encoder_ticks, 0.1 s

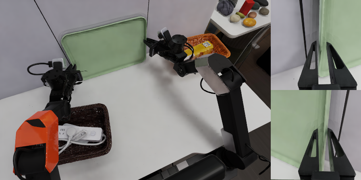R joints 6 134 -81 -51 18 3, 611 -215 142, 92 40 -6, 39 -92 -6, 13. L joints -15 135 -89 -36 -6 -2, 616 154 114, 91 -34 -23, -34 -94 5, 14. Camera 80 68 666, 47 -20 -86, -39 -92 0
2114,3569,1126,1463,2250,2076,13,1876,3581,1031,1643,1980,2028,14

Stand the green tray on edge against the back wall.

2114,3568,1130,1455,2244,2077,32,1875,3581,1030,1646,1981,2032,32
